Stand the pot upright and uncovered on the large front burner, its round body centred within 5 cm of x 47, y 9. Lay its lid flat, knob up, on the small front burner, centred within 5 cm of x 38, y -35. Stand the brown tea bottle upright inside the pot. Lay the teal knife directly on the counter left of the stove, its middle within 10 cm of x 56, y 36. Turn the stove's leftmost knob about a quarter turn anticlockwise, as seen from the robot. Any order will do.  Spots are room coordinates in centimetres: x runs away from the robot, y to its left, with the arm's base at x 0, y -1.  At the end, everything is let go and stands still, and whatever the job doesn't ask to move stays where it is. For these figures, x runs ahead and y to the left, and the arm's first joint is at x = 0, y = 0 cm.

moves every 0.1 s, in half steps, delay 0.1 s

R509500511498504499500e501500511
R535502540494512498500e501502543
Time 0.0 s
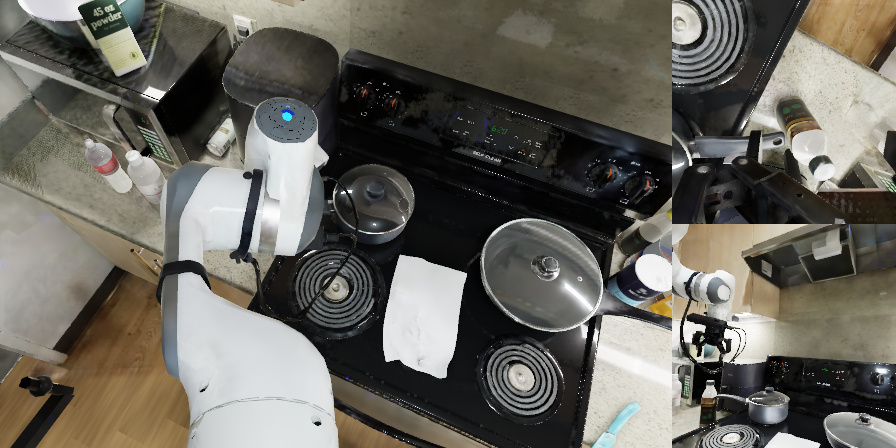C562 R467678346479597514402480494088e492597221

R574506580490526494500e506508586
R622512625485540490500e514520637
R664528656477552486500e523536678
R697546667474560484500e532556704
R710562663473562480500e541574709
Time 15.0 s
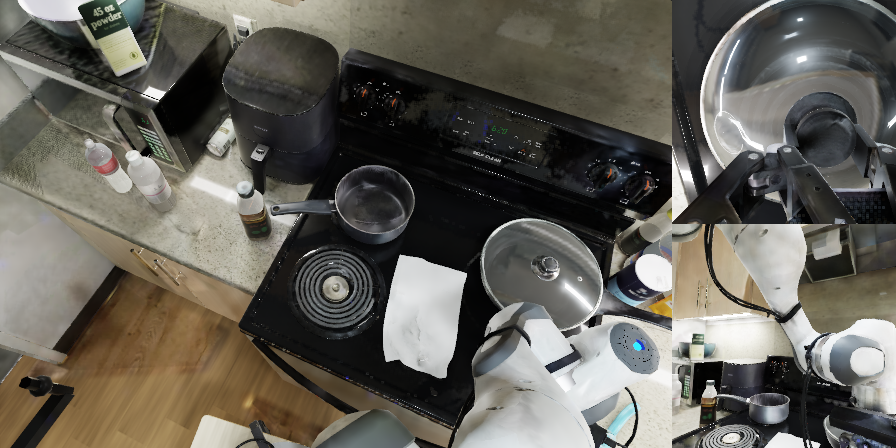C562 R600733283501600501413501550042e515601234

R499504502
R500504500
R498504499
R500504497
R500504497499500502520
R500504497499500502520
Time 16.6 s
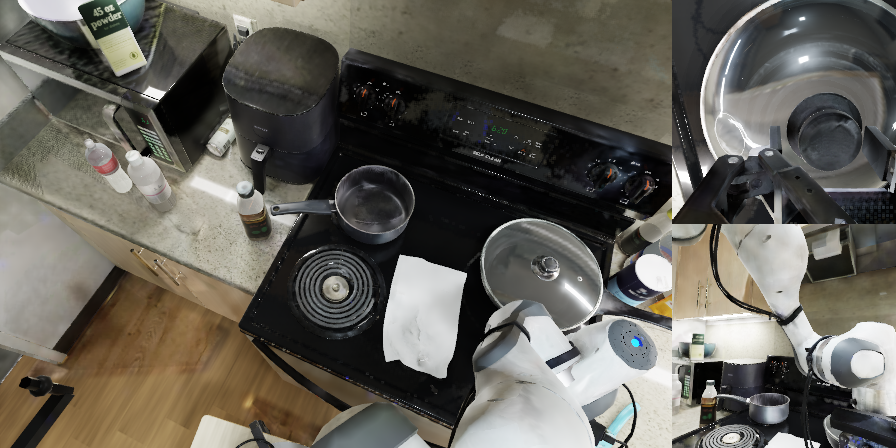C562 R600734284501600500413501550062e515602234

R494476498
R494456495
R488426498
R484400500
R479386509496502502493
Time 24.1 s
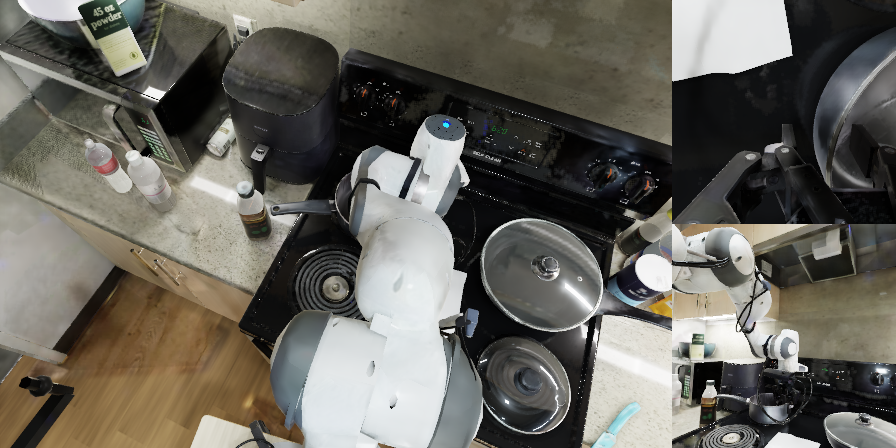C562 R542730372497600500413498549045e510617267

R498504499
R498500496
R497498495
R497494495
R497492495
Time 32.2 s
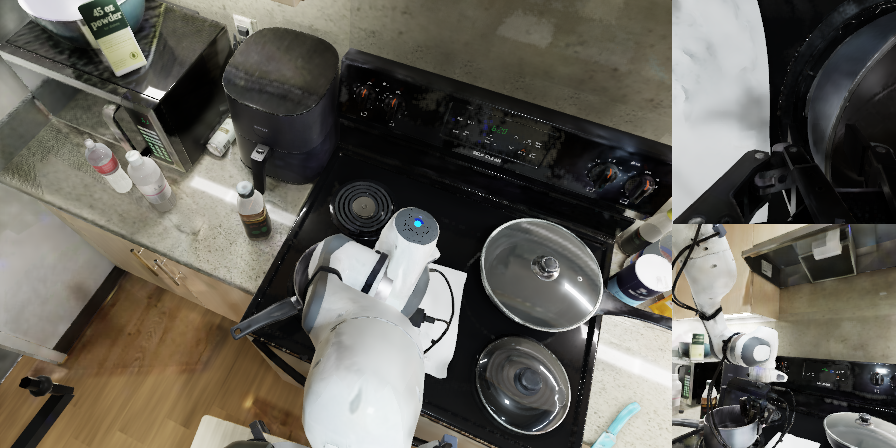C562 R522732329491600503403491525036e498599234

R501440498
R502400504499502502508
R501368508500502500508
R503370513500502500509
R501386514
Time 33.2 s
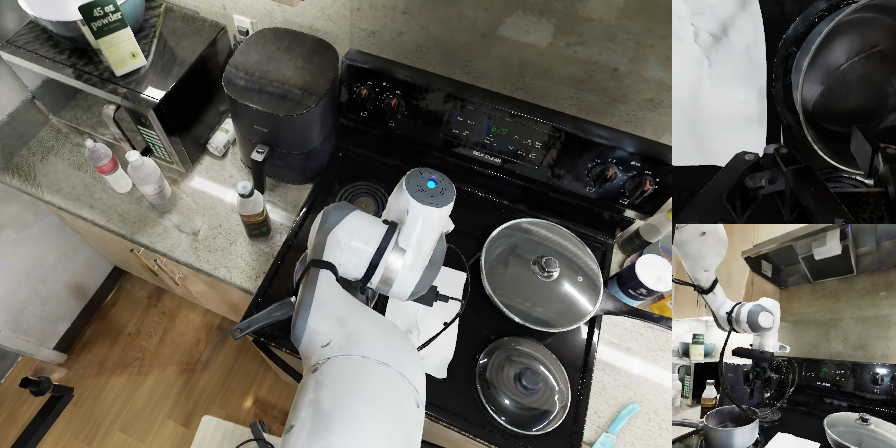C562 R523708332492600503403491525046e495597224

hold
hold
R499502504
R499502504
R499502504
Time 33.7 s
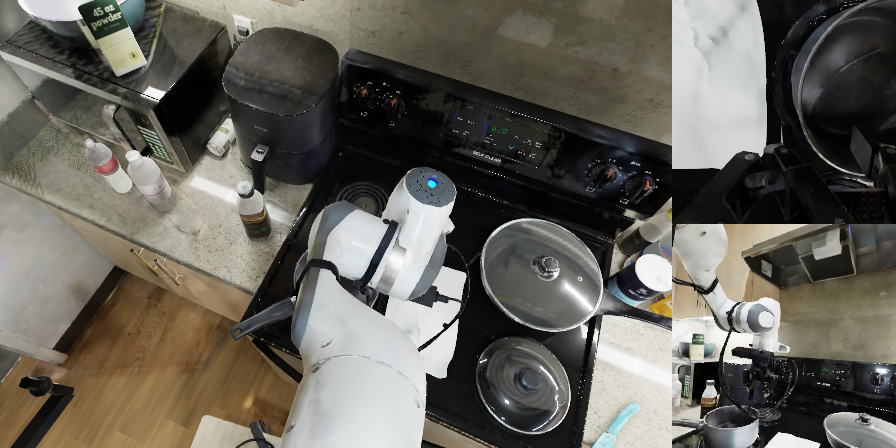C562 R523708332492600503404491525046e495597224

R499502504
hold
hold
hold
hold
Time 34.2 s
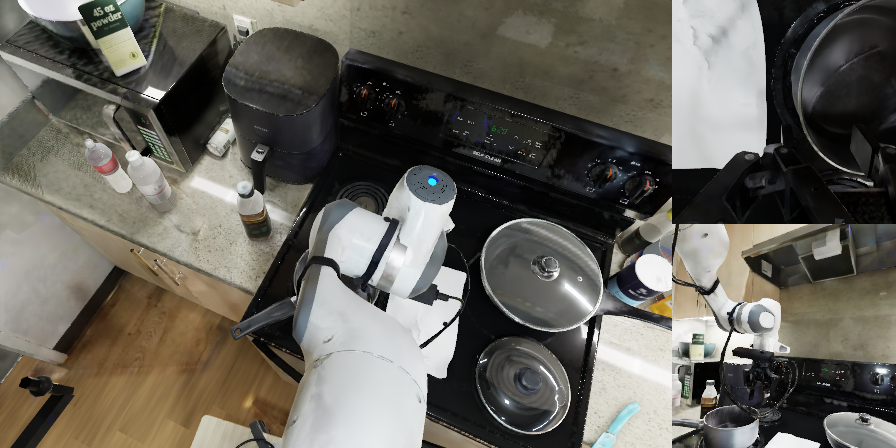C562 R523708332491600502404491525046e495597225

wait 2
R500500500e500500500
R504500501500502497500e500500500
R512500505499504492500e502500504
R518500510499506486500e501502508
R526500516498506480500e504502514
R532500524499508476500e505502519
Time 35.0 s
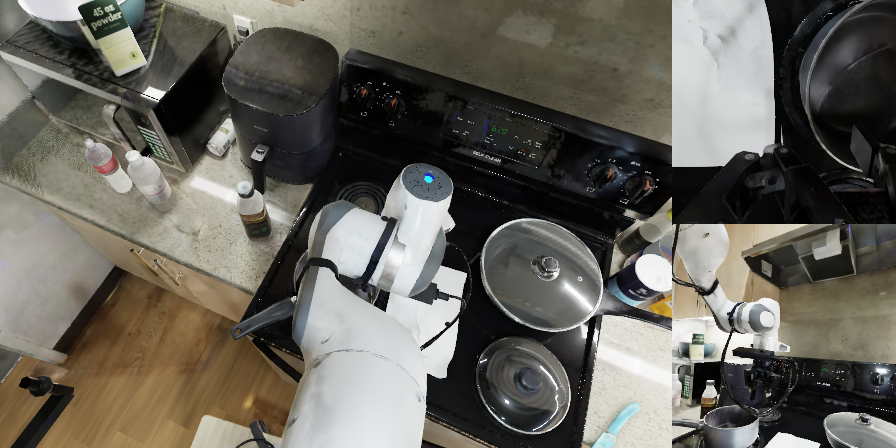C562 R526708332497600501404497528046e495597226

R539500535500510472500e507504526
R542500546503512469500e507504532
R545498556507512464500e507506535
R545496564511512462500e508506538
R543492573515512460500e508508540
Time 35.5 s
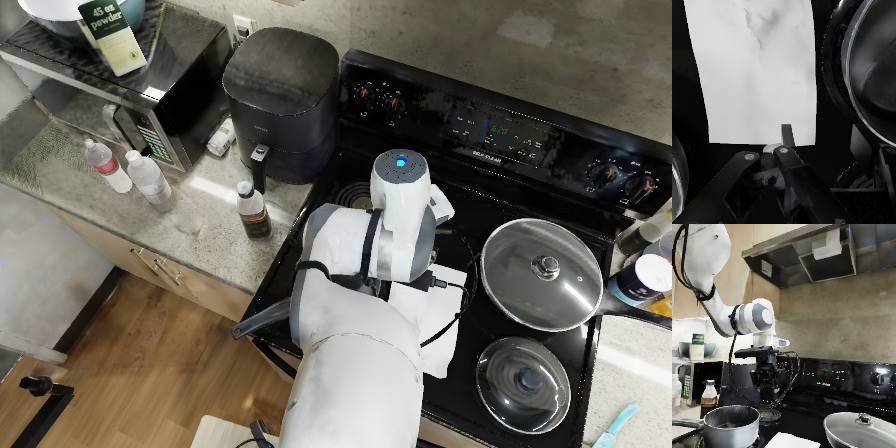C562 R535706337519598499408518535046e496598230

R541486582519512459500e508508540
R536482590523510460500e508510543
R529478600528508461500e510512545
R522474607532506462500e508512546
R513472612538504464500e508514546
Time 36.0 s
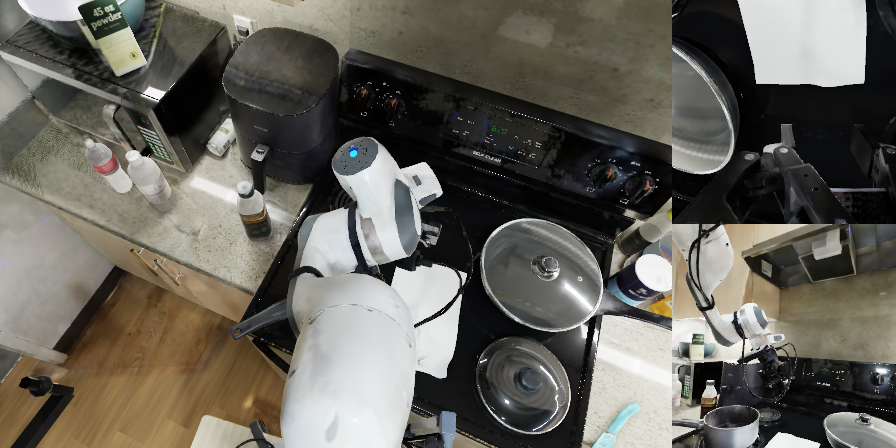C562 R544701352548587509420539546046e497599236

R502470619541502467500e510514547
R491470623544498469500e510516547
R479470625547494474500e510518547
R467470626548490480500e510518547
R459472624550486484500e508518546
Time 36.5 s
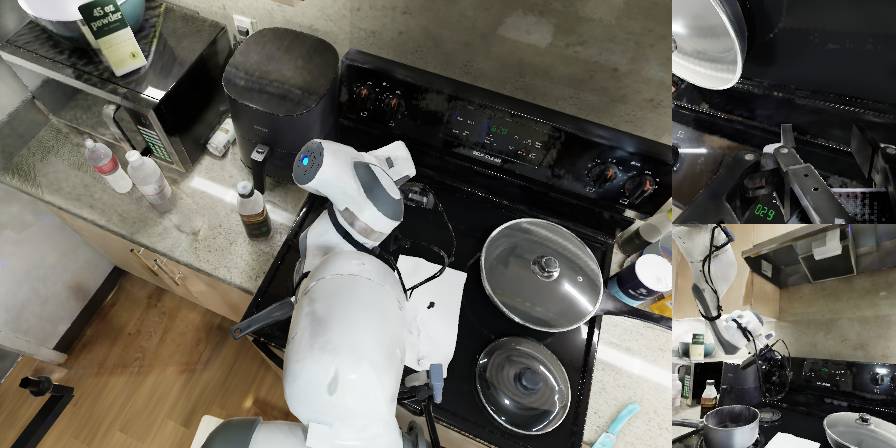C562 R545692373567568531430542558046e498602244

R448474621549482489500e508520546
R438480618548478493500e508520546
R428484612544476498500e508520543
R421488604543474502500e508522543
R416492597540472505500e508522540
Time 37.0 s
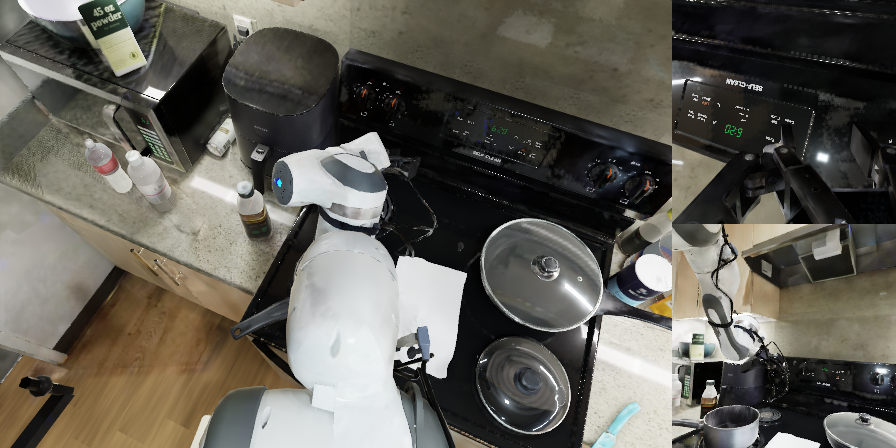C562 R535684395567545559427528562046e499605251

R413498589536470507500e506520539
R413504579531470510500e506520536
R413508570527470512500e506520534
R415510562523470514500e506520531
R419512553520472514500e505518528
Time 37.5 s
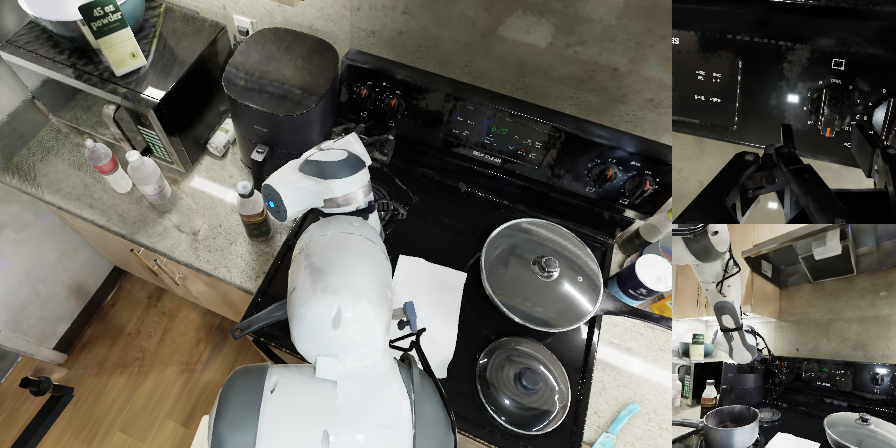C562 R523682407556532576418514555046e500608257

R426514545515474513500e505516525
R431518536513476513500e505516522
R436520530508476512500e505514519
R444520523504480511500e504512517
R455520517499482510500e504510514
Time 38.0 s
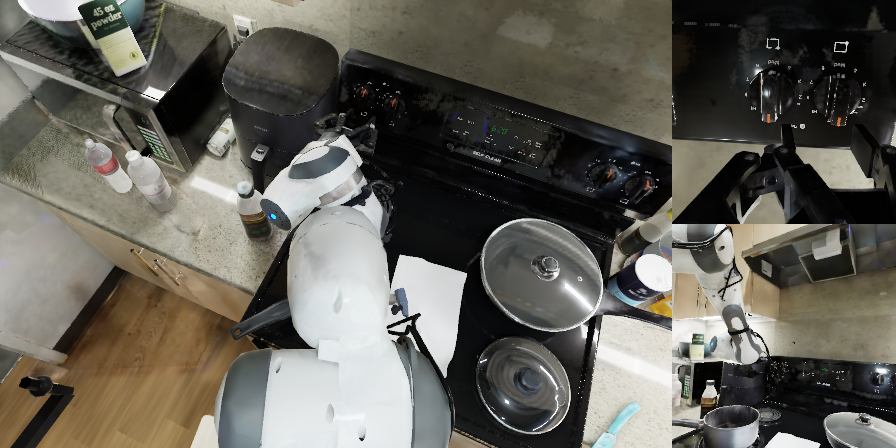C562 R513682415545525586411503546046e500610260

R464520509498486509500e502506510
R472518503495490506500e503504505
R477518499495492503500
R478518498495492503500
R480518496495492503500
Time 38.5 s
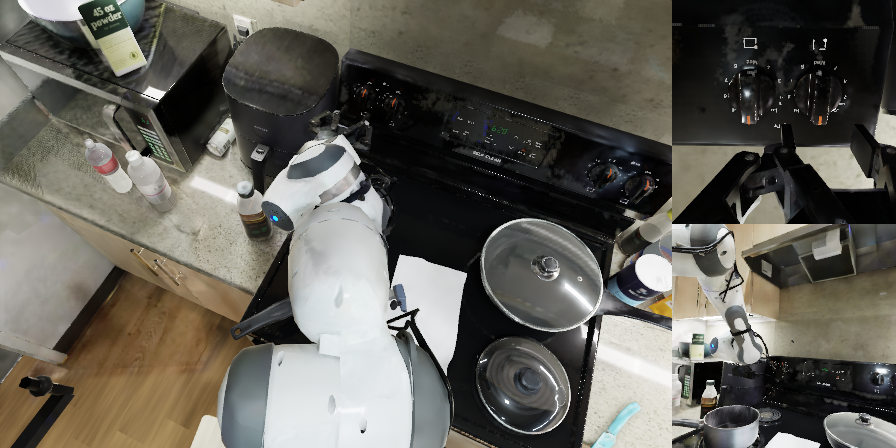C562 R511682416542524588410500543046e500611261

R483520496493492502500
R487516497493494502500
R493512496496496502500
R498506499
hold
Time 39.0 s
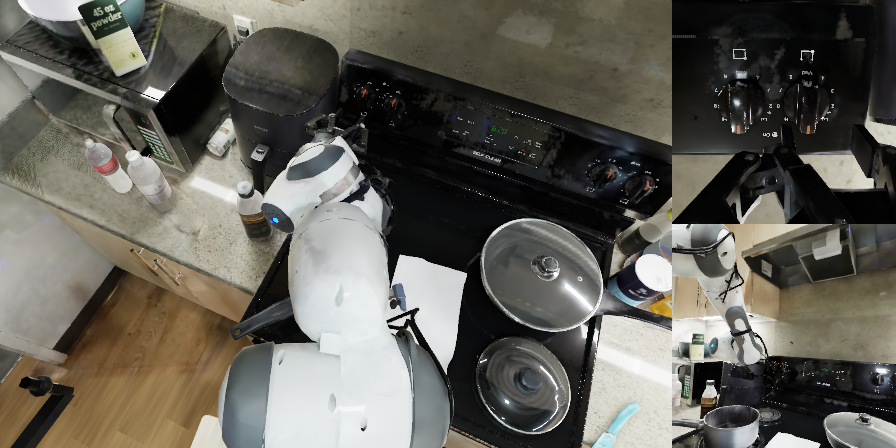C562 R508684416539526588409500540046e500611262

hold
hold
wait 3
R507504516
R516512534
R523518550
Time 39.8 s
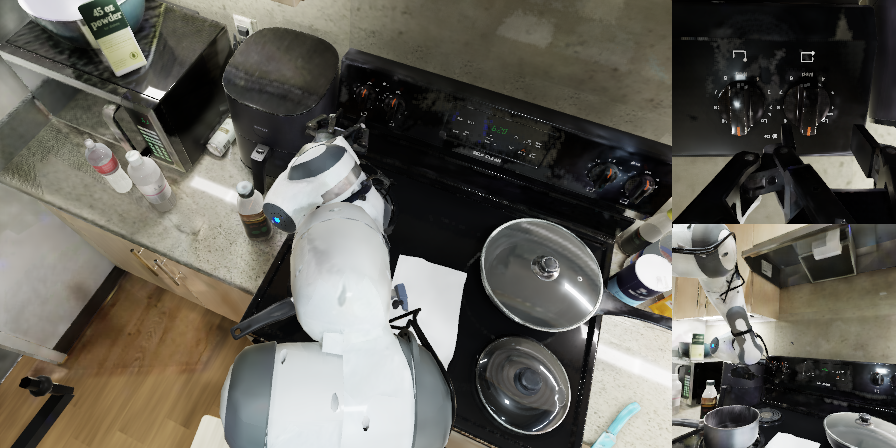C562 R510684418539526588409500540046e502613264

R527524559
R523522553
R519520549
R514514543
R510510537
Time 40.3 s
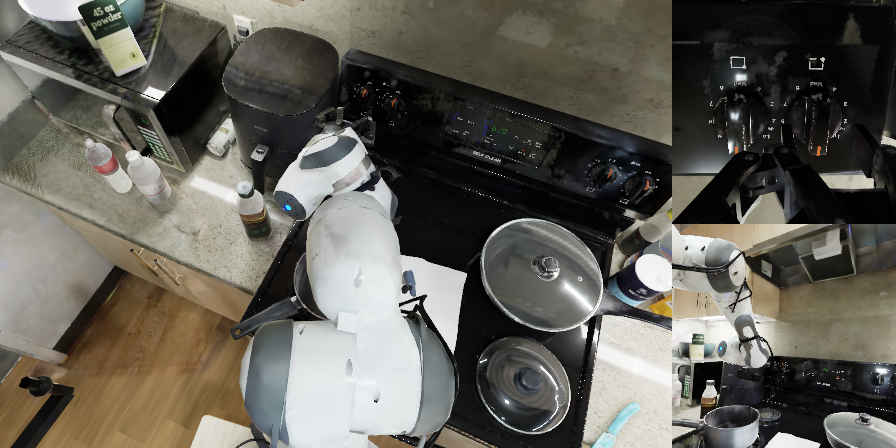C562 R514688425539527588409500541046e504617269

R507506526
R506506524
R506504521
R506506521
R509506521
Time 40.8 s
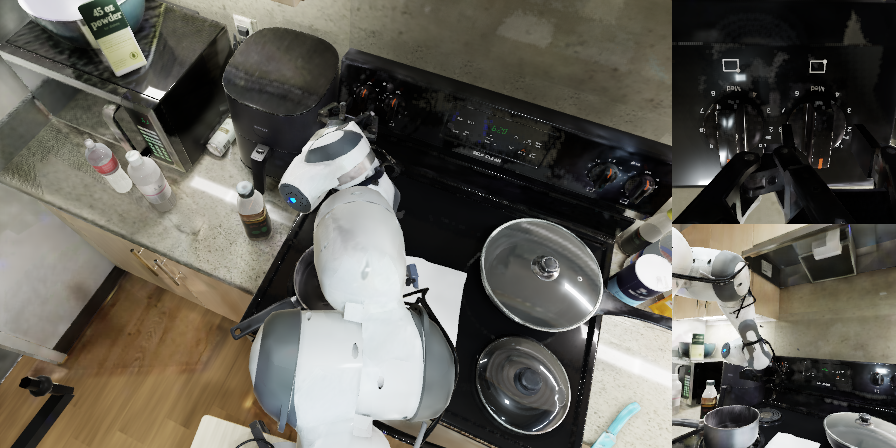C562 R515689429539526588409500540046e505621272

R507508519
R506506515
R502504510
R501502506
hold
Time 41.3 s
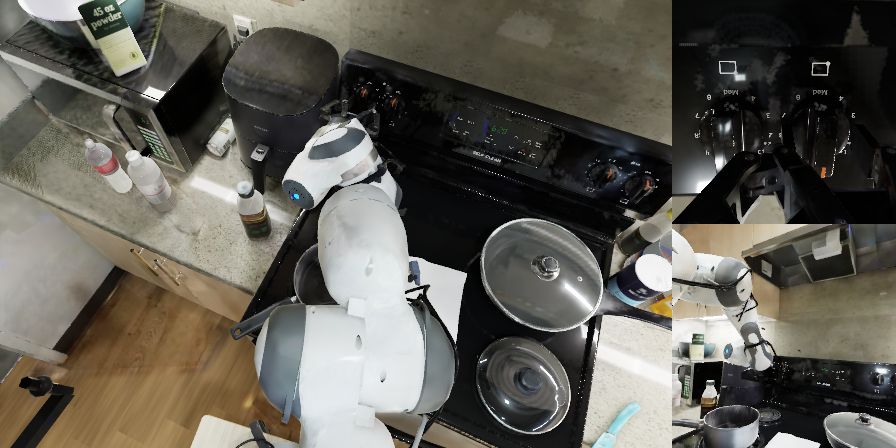C562 R516689431539526588408500540046e506623274

hold
hold
hold
hold
R500502500498502499460
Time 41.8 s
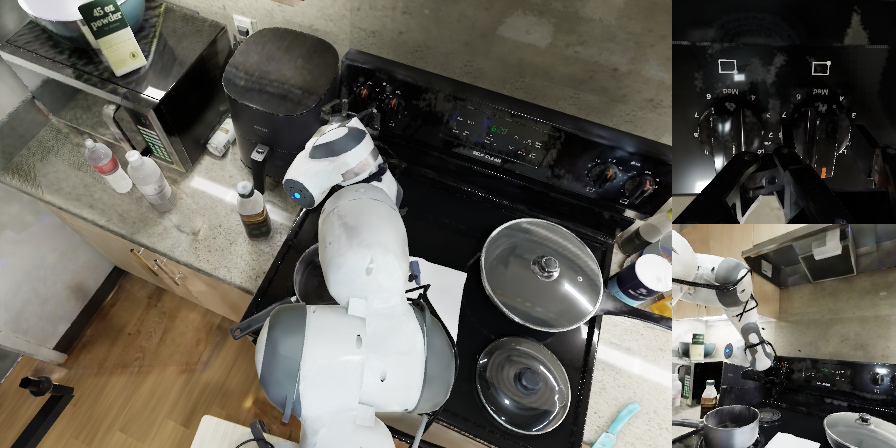C562 R516689431539527588408500540045e506623274

R499500502498502499460
R497500500498502499460
R499500502500500500465
R500500500500500500474
R503500500500500500483
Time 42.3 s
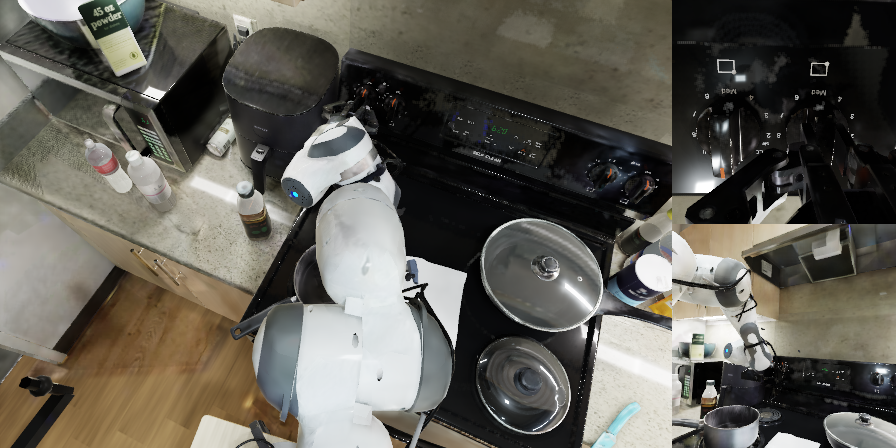C562 R516689432539527588408501540017e505623274

R503500500500500500484
R503500500500500500484
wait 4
R503500500493494481490
R503500500482488462490
R503500500471480434490
R501500498464474415490
R500500500458470400490
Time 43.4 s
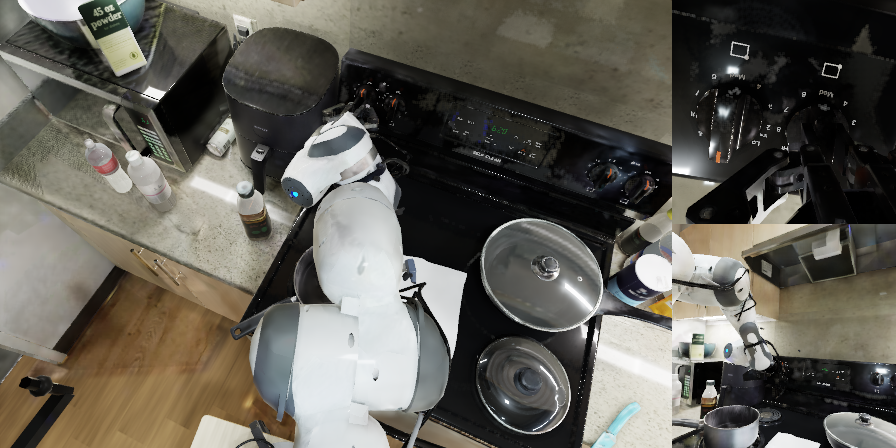C562 R516689431539527588412537528017e503623275

R500500500455468395490
R499502502455468392490
R497502500455468392490
R496502502457468396490
R496504502456470400490
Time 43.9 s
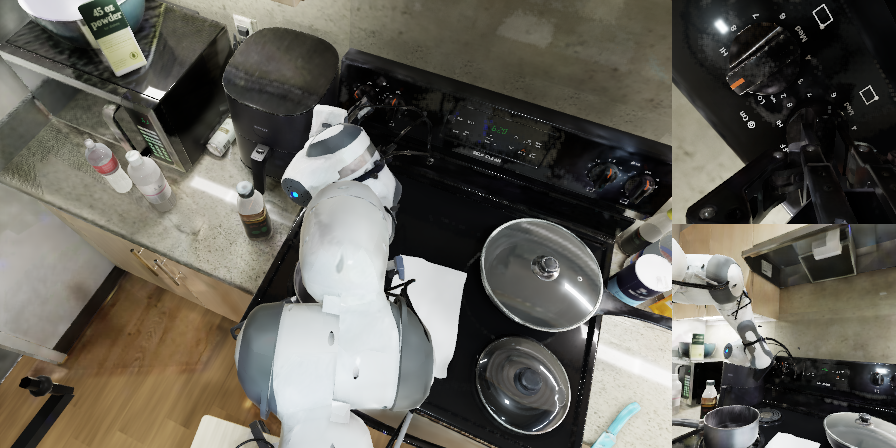C562 R516689431539525589449586498017e500622275

R494504501464474418490
R494506501470478433490
R494506501482486459490
R494508501490492478490
R494508501495496491490
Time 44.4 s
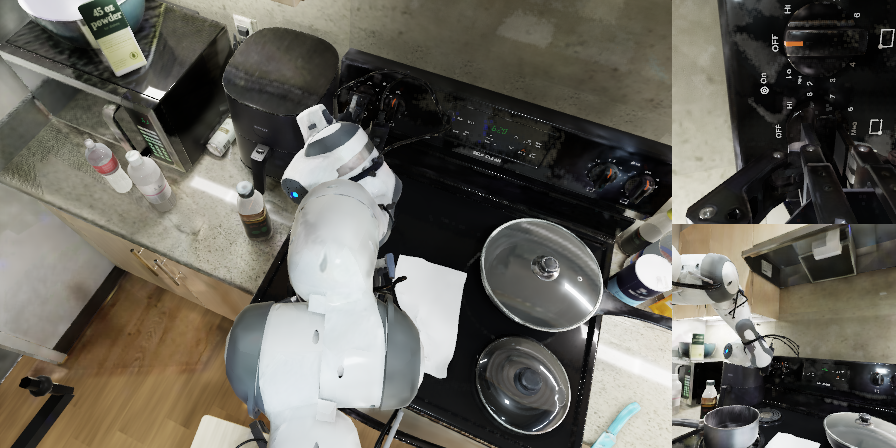C562 R516689431539525589489597477017e497622275

R494508501
R494508501
R494508501
R494508501
R494508501
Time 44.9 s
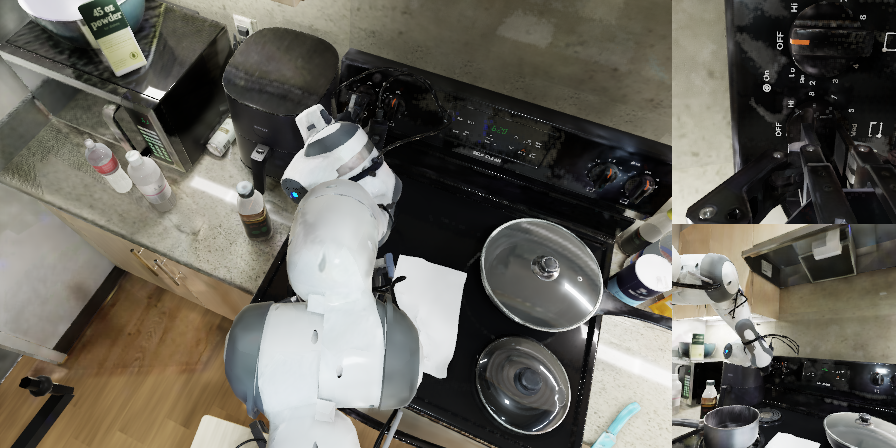C562 R516689431539525589491597477017e497622275

R494508501499498502520
R494508501499498502520
R494508501499498502520
R499504502502500501512
R504498501
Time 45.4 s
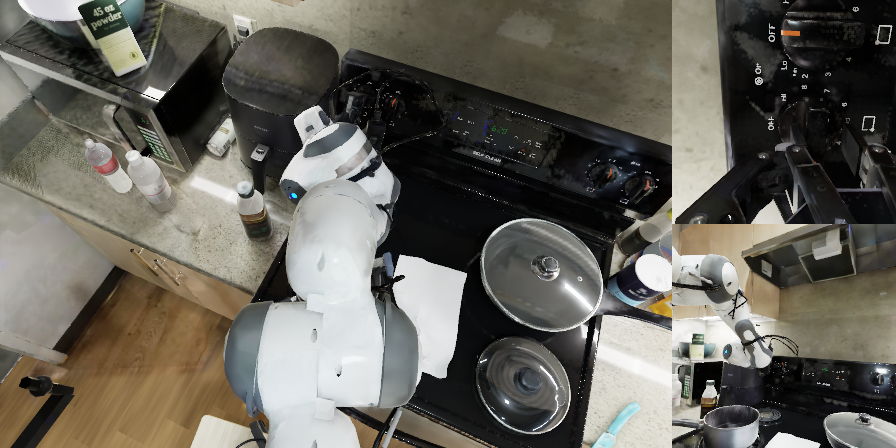C562 R514691432537526589491597475037e497623275

R507494501
R506492499
R507494498
R507496498
R505498497
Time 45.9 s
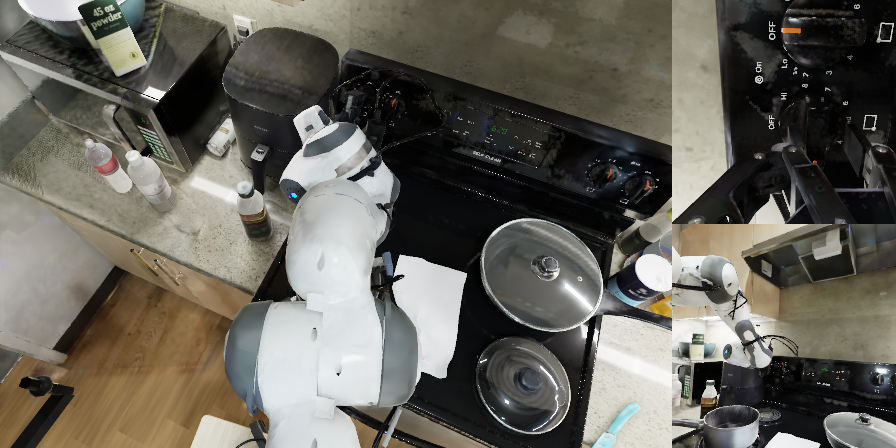C562 R515690432537526589491597476037e497623276

R504498498
hold
R488490471500500500512
R475482445500500500512
R466474422500500500524
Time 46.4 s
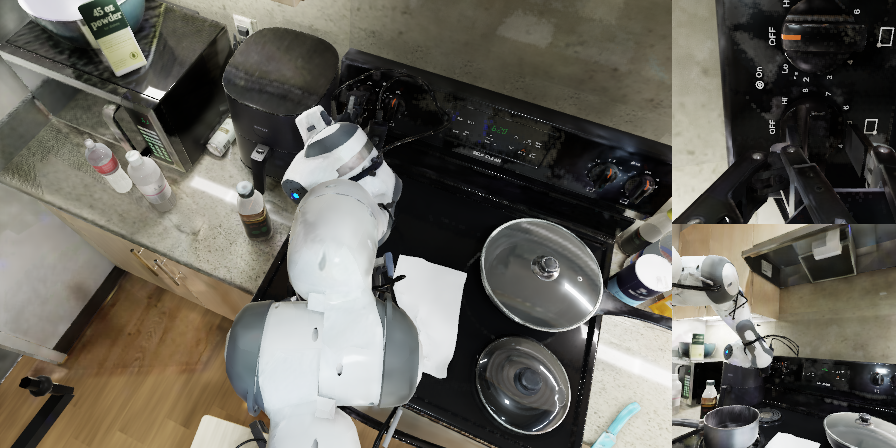C562 R515690431537526589490597476047e497621274

R462468405498502499516
R464468402500502497515
R470472407500504497507
R479480422
R484484432501504498507
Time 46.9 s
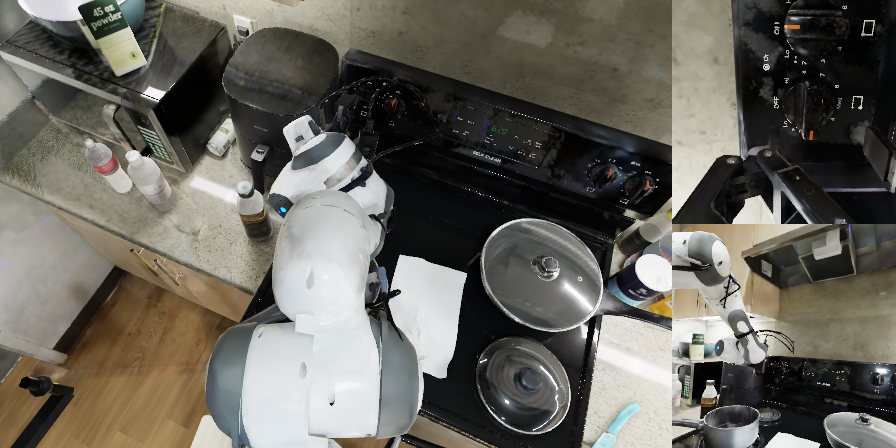C562 R509685420536526589490597476063e495614266

R486488442501504498507
R488490449501502498506
R487490453
R489490457
R488488458
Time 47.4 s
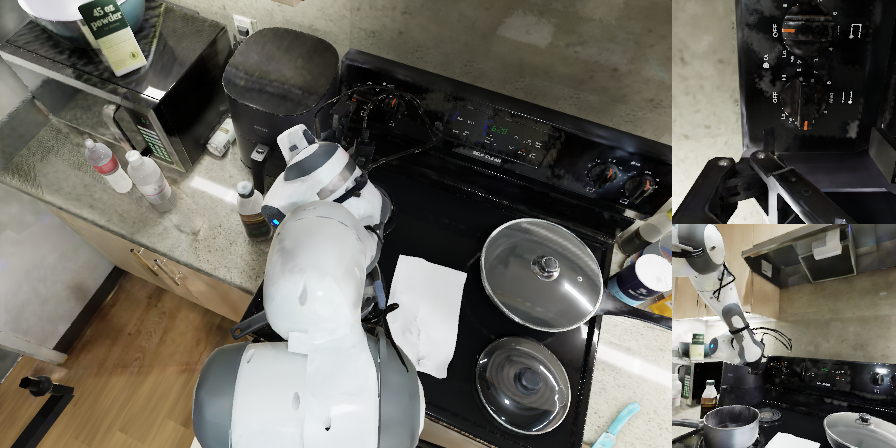C562 R507684415537526589490597476071e494610261

R488488458
R490488463
R493490468
R493492474
R495494478
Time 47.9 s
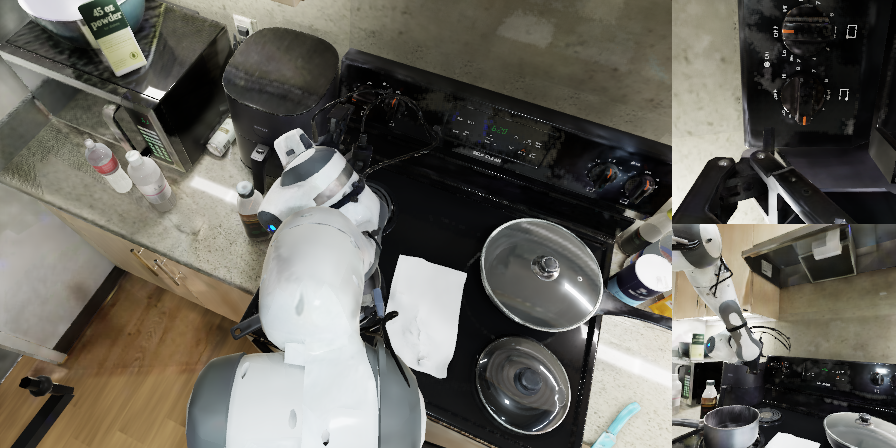C562 R506683412537526589490597476071e494609259

R494496479
R494496482
R497496487
R501496493
hold
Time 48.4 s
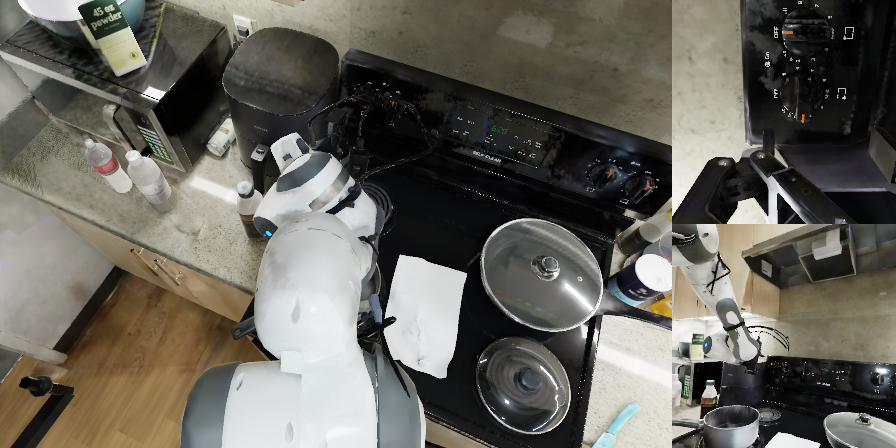C562 R506683409537525589491597477071e493608257

hold
R500502503
R502502504
R502502504
R502502504
R502502504
R502502504
R502502504
R502502504
R502502504
R502502504
R502502504
R502502504
R502502504
R500502503
R499502504
R499502504
R499500504e499502504
R501496506500504500500e499502504
R502490507502506501500e497502503
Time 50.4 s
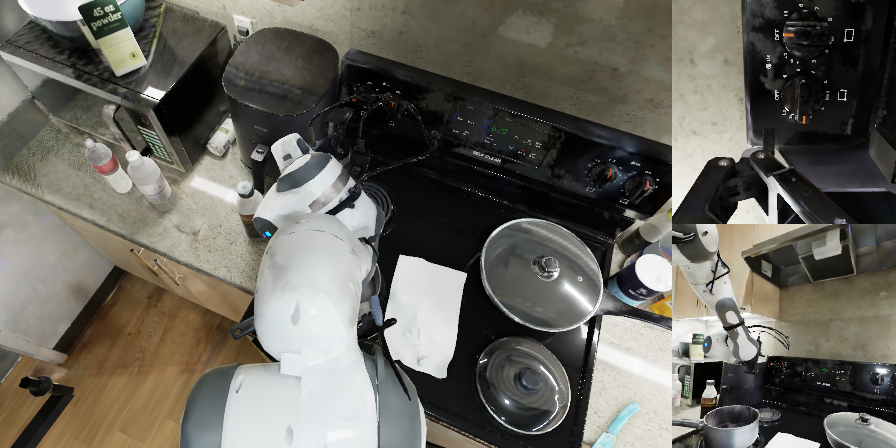C562 R506683409538525589490597477071e493607257

R504482511502510501500e497502503
R504474514503514503500e495502503
R503468515505518504500e493504505
R502464517503520505500e491504505
R503464515503524505500e489504507
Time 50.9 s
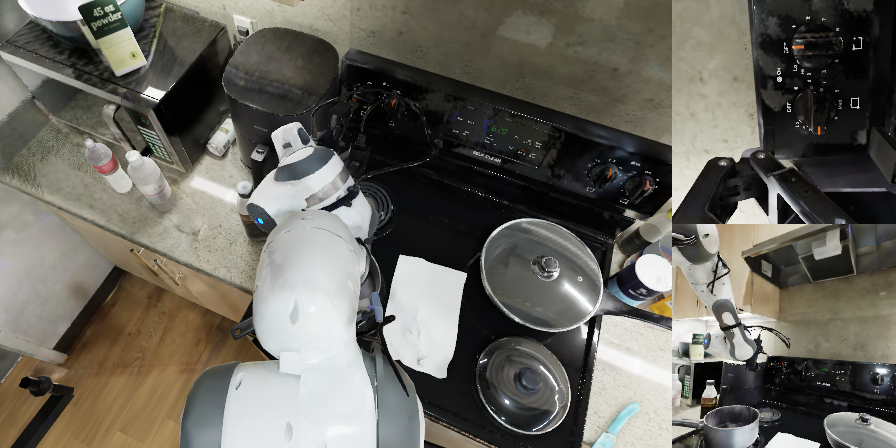C562 R508678412546525585483597481071e493608257

R505464512502526507500e488506508
R508468509498530509500e487506510
R506472505495532512500e487506510
R506478499493532515500e485508511
R501486496489532517500e485508511
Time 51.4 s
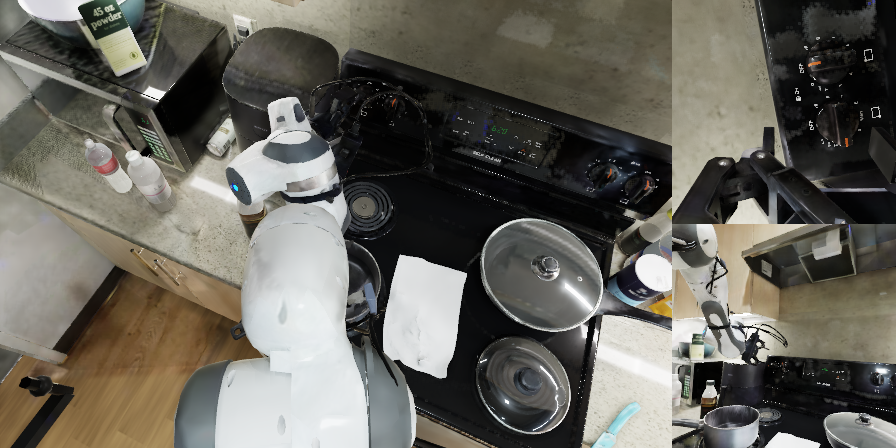C562 R511672412561532573468594485071e491609259

R497494487485532518500e484508513
R490504481482532521500e484510513
R479512475477530525500e483510514
R469522469473528527500e483510514
R456528466469524531500e483512514
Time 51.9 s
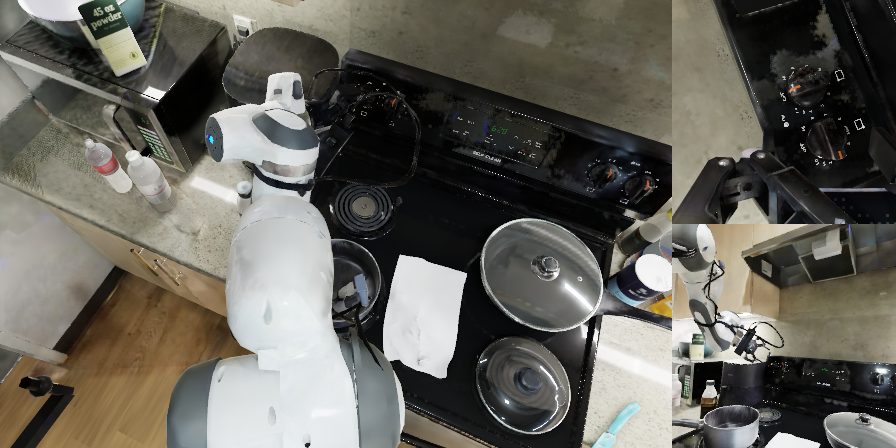C562 R510674408567550556450585483071e488610260

R441534461466520534500e480512515
R429538457465516536500e481512513
R416538453464512537500e481512513
R405538452462508539500e481512513
R395536451461502540500e481512513
